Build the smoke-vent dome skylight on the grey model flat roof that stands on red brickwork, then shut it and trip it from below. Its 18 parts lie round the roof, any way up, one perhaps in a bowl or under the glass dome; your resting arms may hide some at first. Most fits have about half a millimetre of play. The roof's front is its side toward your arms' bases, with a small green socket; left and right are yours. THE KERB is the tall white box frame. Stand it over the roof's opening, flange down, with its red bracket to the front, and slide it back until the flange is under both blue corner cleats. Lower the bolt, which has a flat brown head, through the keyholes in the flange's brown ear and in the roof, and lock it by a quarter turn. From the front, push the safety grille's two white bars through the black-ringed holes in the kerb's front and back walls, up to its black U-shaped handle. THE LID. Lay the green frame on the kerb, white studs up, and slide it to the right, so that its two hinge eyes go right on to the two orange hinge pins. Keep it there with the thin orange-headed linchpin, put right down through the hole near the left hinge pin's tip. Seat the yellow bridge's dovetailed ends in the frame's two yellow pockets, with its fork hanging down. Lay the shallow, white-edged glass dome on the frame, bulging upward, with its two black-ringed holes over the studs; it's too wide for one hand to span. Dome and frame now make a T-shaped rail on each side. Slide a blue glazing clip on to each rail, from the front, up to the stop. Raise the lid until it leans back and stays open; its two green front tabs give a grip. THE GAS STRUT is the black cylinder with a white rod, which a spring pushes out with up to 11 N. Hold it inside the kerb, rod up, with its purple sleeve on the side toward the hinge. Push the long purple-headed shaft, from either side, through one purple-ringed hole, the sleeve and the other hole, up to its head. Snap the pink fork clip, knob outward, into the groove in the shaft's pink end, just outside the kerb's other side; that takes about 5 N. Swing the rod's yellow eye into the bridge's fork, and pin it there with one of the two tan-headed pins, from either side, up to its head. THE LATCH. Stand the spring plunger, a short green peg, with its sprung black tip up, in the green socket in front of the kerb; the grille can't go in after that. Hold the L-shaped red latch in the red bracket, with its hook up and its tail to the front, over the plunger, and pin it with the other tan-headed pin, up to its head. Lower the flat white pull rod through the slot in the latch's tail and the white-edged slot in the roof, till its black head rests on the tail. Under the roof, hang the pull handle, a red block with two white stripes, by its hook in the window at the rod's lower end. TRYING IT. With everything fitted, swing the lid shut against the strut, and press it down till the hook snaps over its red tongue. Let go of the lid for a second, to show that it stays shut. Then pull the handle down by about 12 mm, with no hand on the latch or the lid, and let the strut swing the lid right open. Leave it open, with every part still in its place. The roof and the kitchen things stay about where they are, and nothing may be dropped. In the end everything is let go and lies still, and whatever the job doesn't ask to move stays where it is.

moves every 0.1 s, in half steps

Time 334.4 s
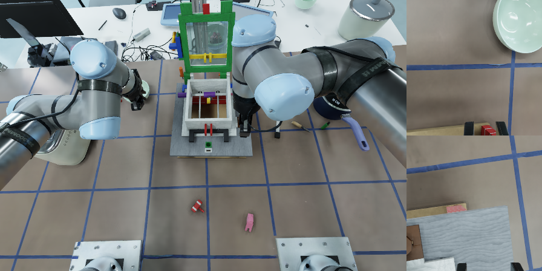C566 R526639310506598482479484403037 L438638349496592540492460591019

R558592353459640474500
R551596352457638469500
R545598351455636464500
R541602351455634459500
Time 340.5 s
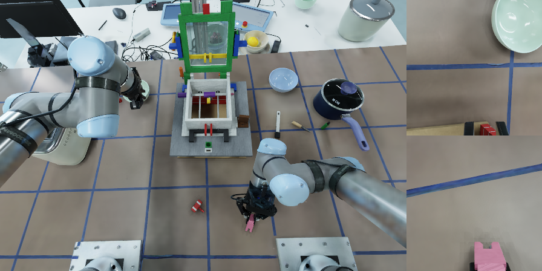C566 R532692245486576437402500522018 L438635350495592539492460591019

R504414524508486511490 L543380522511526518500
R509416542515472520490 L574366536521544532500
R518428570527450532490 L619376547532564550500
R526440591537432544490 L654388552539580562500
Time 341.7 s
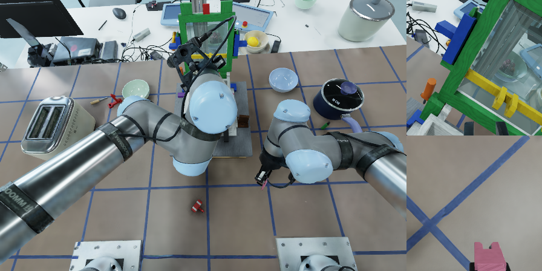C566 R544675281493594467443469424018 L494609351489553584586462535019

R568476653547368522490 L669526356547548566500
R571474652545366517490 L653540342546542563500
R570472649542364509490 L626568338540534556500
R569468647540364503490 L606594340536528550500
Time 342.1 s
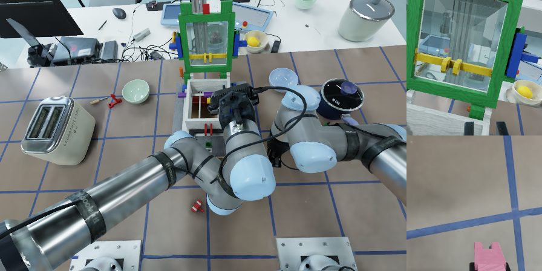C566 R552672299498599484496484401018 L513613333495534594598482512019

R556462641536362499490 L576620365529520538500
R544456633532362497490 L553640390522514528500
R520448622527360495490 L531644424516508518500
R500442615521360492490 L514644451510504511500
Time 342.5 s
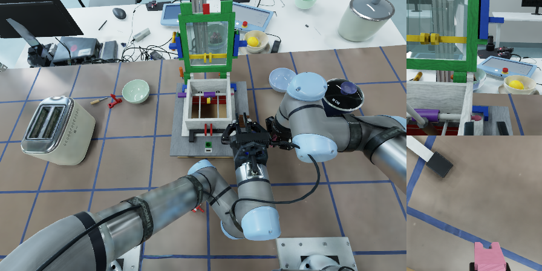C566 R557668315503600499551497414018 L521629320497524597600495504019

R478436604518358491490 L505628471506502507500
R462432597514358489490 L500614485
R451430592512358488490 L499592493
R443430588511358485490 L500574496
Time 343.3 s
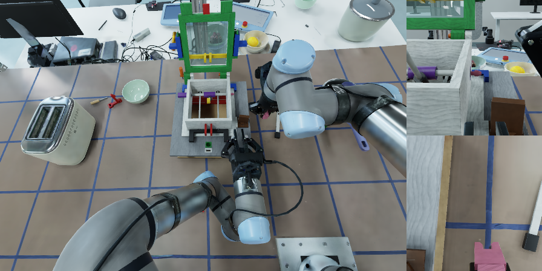C566 R547653335505599515600493507018 L522647317497522598600497503019

R427434572512360475490 L500504500
R424436568513360473490
R424440564512362470490
R424442559512364470490
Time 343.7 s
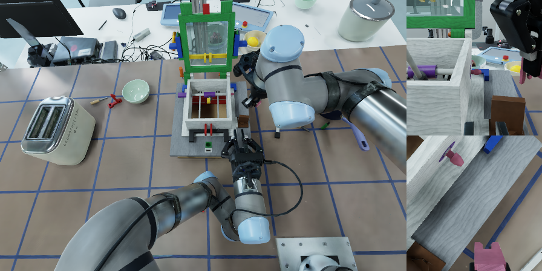C566 R538644344504597523573481566018 L522648317497522598600497503019

R426450554512374470490
R431458549512384470490
R439468542511400472490
R444478536511412476490
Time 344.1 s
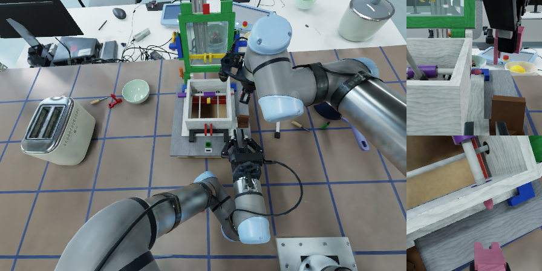C566 R530640349503596529535472589018 L521648317497522598600497503019

R450500532508434482490
R455520530507450485490
R462532524504470491490
R468538522503482495490
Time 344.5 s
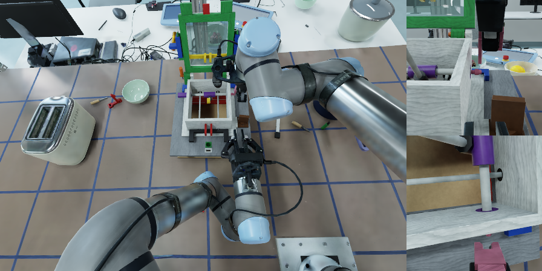C566 R524641353502594533507467594018 L521648317497522598600497503019

R477530516502490496490
R486520511
R490510507
R496504505
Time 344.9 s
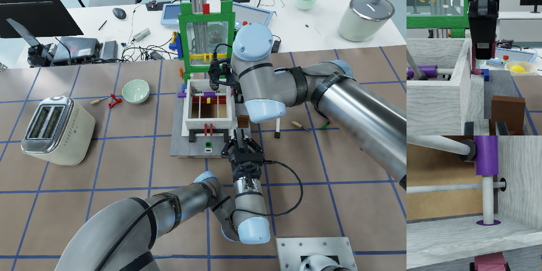C566 R522644355502594533504467594018 L522648317497522598600497503019

R496502503
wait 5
R501502503
R499506506503498499490
R499506506
R499504506
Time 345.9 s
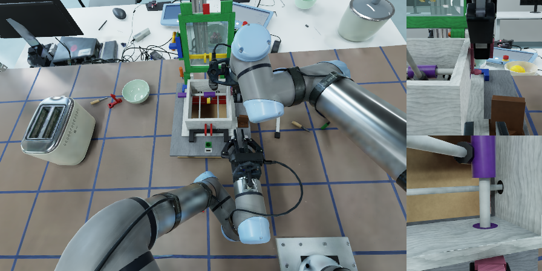C566 R522644356502594534503466594018 L522648317497522598600497503019

R501504503
R500506500
R501506498
R501504498
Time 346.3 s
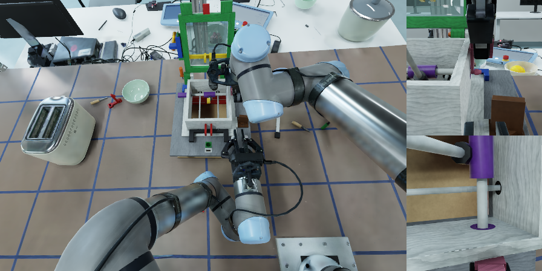C566 R522644356502594535502465594018 L522648317497522598600497503019

R501504498
hold
hold
R501502498
R500502500
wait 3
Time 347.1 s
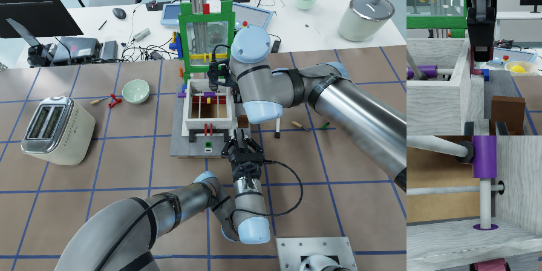C566 R522645356502594535502465594018 L522648317497522598600497503019

hold
R500502500
R502504501
R501506503
R501508503
R501508503
R501508503
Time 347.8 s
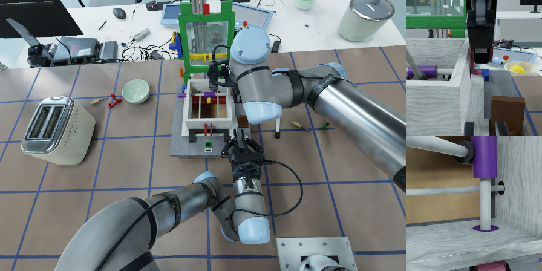C566 R522645356502594535502465594018 L522648317497522598600497503019

R501508503
R501508503
R501508503
R501508503
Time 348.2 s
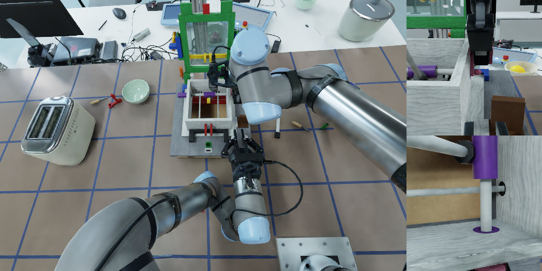C566 R522646357502594535502465594018 L522648317497522598600497503019

R501508503
R501506503
R503508504
R503508504
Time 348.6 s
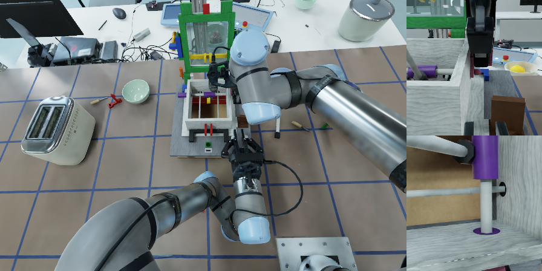C566 R522647357502594535502465594018 L522648317497522598600497503019

R503508504
R501508503
R501508503
R502508501
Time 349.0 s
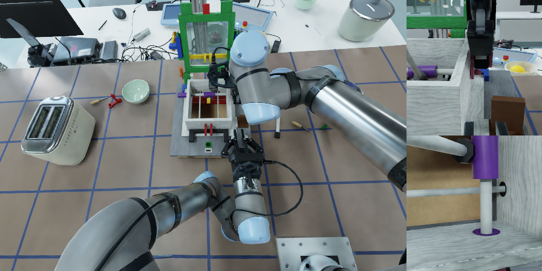C566 R522648357502594535502465594018 L522648317497522598600497503019

R501508503
R502508501
R501508503
R501508503
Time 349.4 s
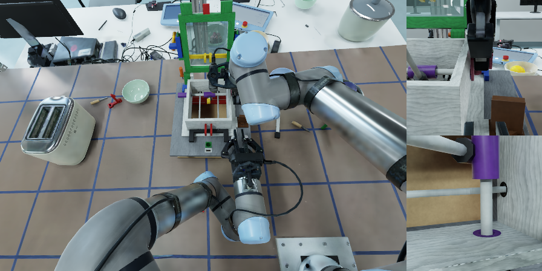C566 R522649358502594535502465594018 L522648317497522598600497503019

R501510503
R501508503
R502506501
R502504501
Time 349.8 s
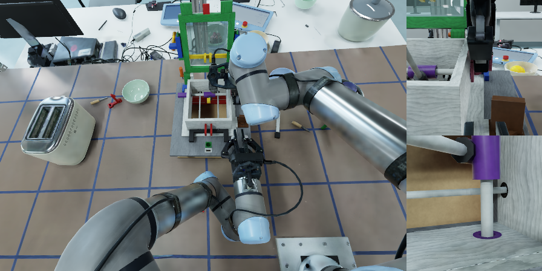C566 R522650358502594535502465594018 L522648317497522598600497503019

R502504501
R500500500
hold
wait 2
R500500500500500500515
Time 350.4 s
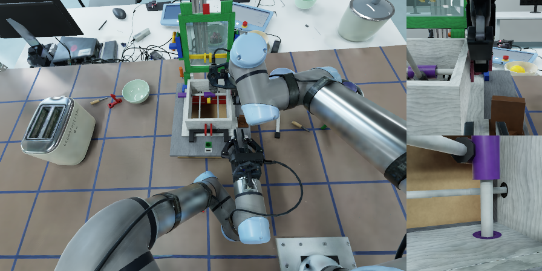C566 R522650358502594535502465594018 L522648317497522598600497503019

R500498500500500500515
R500500500500500500515
R500500500500500500515
R501486494500500500508
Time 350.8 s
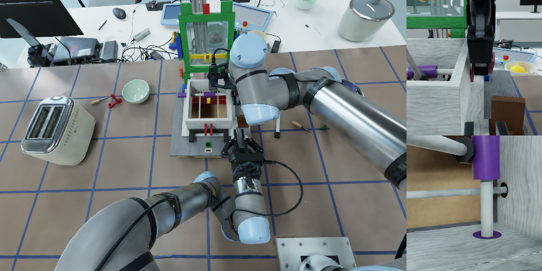C566 R522650358502594535502465594033 L522648317497522598600497503019

R501470489
R500446480
R500422476
R518408475490496507500
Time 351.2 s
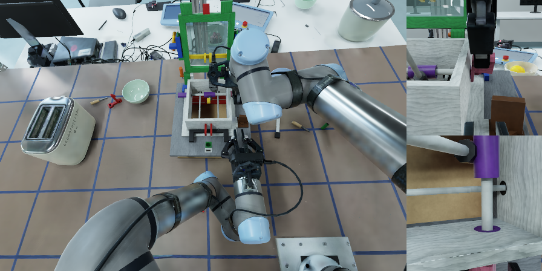C566 R522646356502594534502466594032 L522648317497522598600497503019

R536402475478494514500
R565428469464490530500
R588456462452488542500
R596504461451490552500
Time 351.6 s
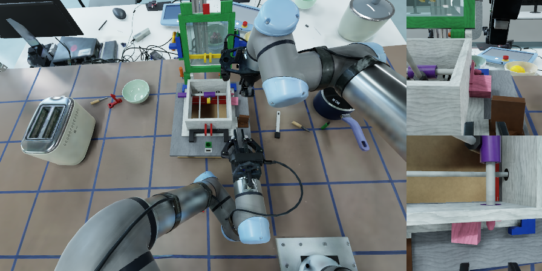C566 R528637352491597521501479598032 L522648317497522598600497503019

R596544461454492560500
R581576467464496558500
R567600469473498554500
R549610476481500542500
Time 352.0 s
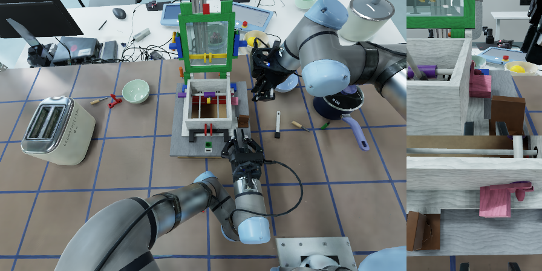C566 R539645348468595505501496600032 L522648317497522598600497503019

R534610483487502532500
R516600490493502521500
R503592495497502512500
R495576497497500505500
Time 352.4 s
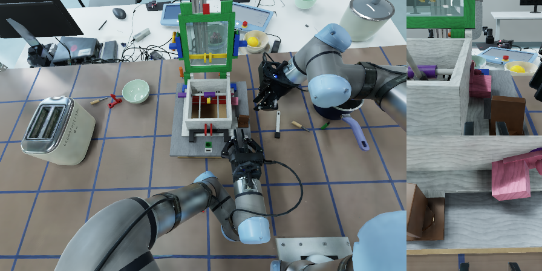C566 R541657347459591501502500600032 L522648317497522598600497503019

R490562498
R492542498
R492526498
R494514499
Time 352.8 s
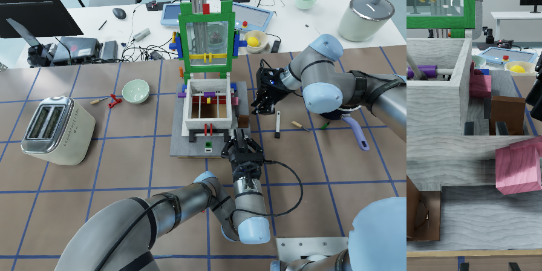C566 R540663347458591501502500600032 L522648317497522598600497503019

R496508498
R498504499
hold
hold
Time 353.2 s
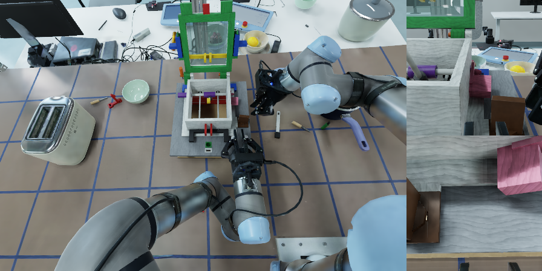C566 R540664346458591500502500600032 L522648317497522598600497503019

hold
R497498501
R493498501
R488496501
R484496501
R484496501
R483496503
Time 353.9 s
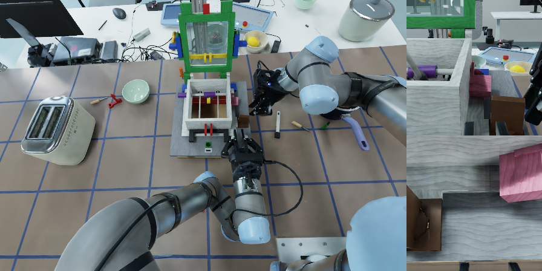C566 R538664346458591500502501600032 L522648317497522598600497503019

R483496503
R483496503
R479496503
R477496502
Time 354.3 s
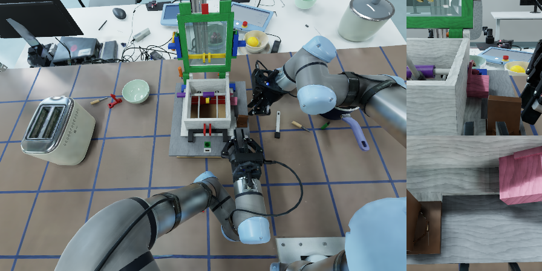C566 R537664346459591500502501600032 L522648317497522598600497503019

R481496502
R486496502
R490498502
R493498501
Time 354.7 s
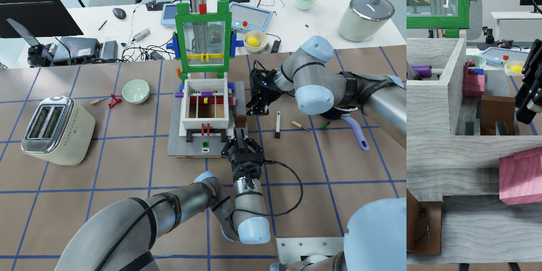C566 R535664346459591500502501600032 L522648317497522598600497503019

R495498502
R495498502
R495498502
R495498502
R497496501
R497496501
R497496501
R497498501
R511490501
R526484501
R542472500503494499500
R556460502504488495500
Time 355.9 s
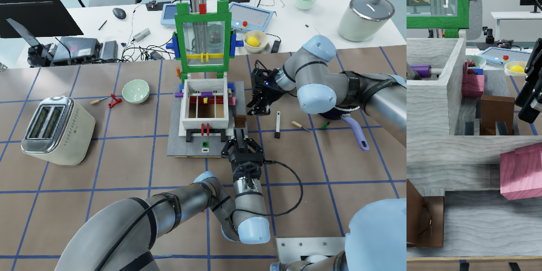C566 R537663346458591500501501600032 L522648317497522598600497503019

R562482505508466488500
R565506504509446480500
R570534506510418474500
R574558506509398467500
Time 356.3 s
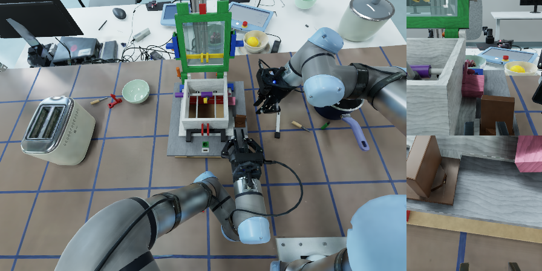C566 R545663346465594495481498598032 L522648317497522598600497503019

R579570506504380467500
R582576505503370466500
R583576506496362470500
R583572508490360473500
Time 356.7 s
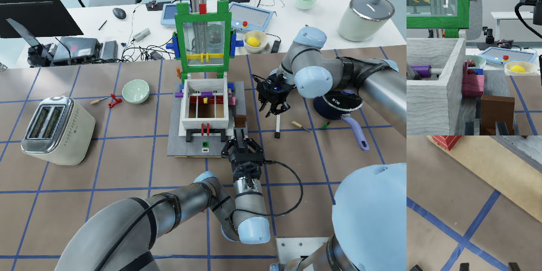C566 R554672347485597484435502576032 L522648317497522598600497503019

R582566509484358477500
R581562511479358479500
R582554514471360482500
R580550517466360484500
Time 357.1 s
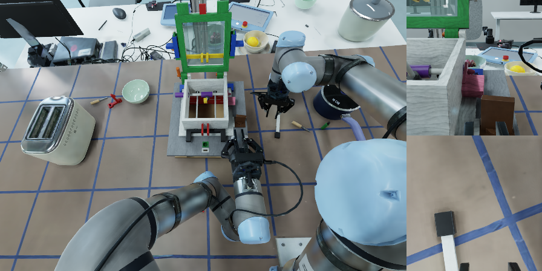C566 R564680348507596473405514526032 L522648317497522598600497503019

R577542520459362488500
R575538524454364490500
R570532526451372492500
R564526528448380493500
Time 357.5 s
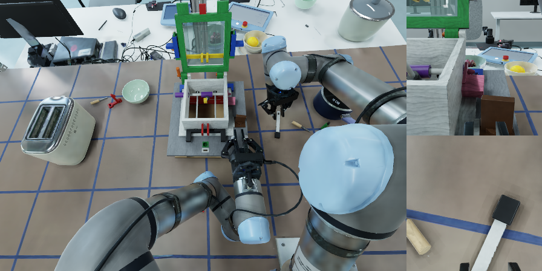C566 R573685350529590467407518468032 L522648317497522598600497503019

R555520528450394494500
R549516527452406495500
R539512525457422498500
R534508522461434498500
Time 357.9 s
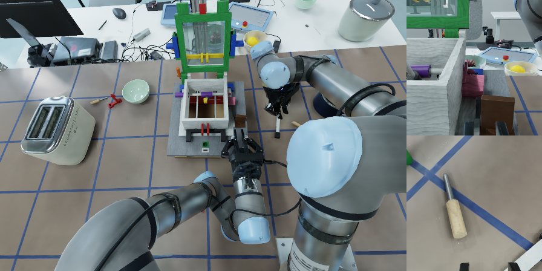C566 R579687353543583465426511434032 L522648317497522598600497503019

R526506519468448498500
R519504516474458499500
R512502512483472499500
R507500508489482499500
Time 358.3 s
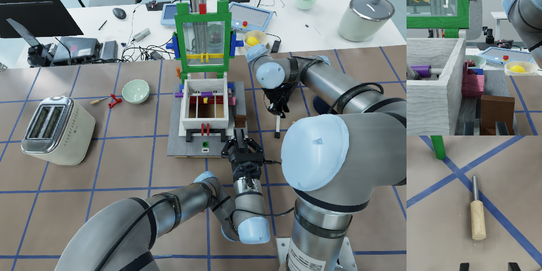C566 R582688355552578464442501418032 L522648317497522598600497503019

R504500506494490499500
R503498504
R503498504
hold
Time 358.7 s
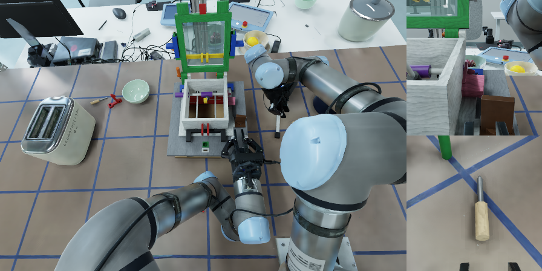C566 R582688355553577464445499417032 L522648317497522598600497503019

hold
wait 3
R513504491
R525506483
R545512470
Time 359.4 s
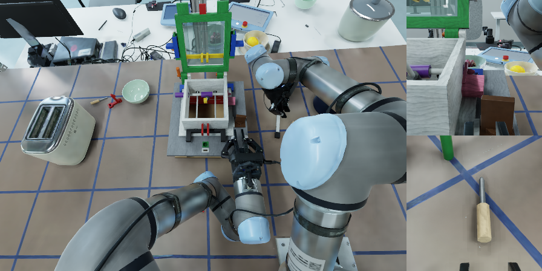C566 R583689355553577464445499416032 L522648317497522598600497503019

R560514462
R561526460
R558538461
R548540467
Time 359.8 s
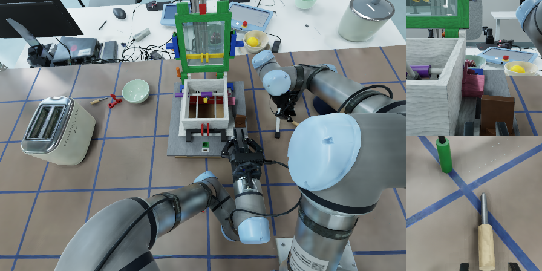C566 R590692350553577464445499416032 L522648317497522598600497503019

R539538474
R526528481
R517516488
R508508493
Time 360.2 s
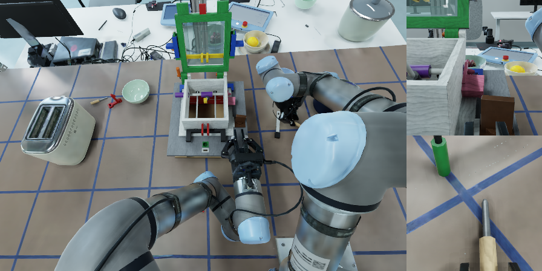C566 R593695348553577464445499416032 L522648317497522598600497503019

R504504495
R504500497
hold
hold
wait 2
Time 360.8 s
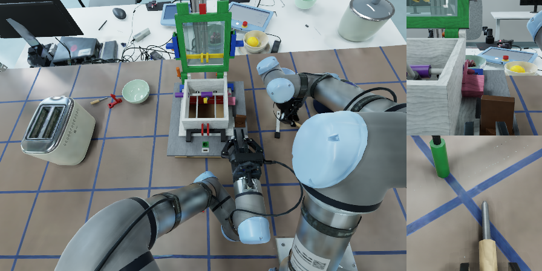C566 R594696347553577464445499417032 L522648317497522598600497503019

R500500500502500501468
R497500501502500501468
R497500501502500501468
R498500499
